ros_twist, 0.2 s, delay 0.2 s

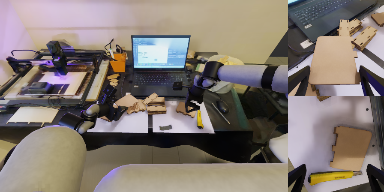R 529 -165 83, 5 14 -99, 95 -33 1, 89. L 500 171 115, 66 -59 -47, -68 -73 -3, 71. Base. Camera 63 60 624, 70 0 -72, 0 -100 0

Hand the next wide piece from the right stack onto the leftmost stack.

right_twist: {linear: {x: 0.004, y: -0.082, z: -0.046}, angular: {x: -0.13, y: 0.08, z: -0.42}}
right_gripper: {position: 0.090}
left_twist: {linear: {x: -0.015, y: 0.109, z: -0.080}, angular: {x: -0.10, y: -0.05, z: 0.51}}
left_gripper: {position: 0.065}
cmd_vel: {linear: {x: 0.000, y: 0.000}, angular: {z: 0.00}}
